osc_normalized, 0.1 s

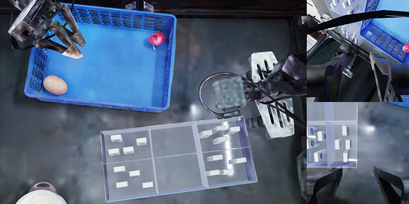R 136 -214 149, -1 14 -99, 99 12 0, 47. L 235 114 217, -41 -71 -58, 81 0 -58, 39. Camera 1 0 729, 24 -4 -97, -1 -100 4

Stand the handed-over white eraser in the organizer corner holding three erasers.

done
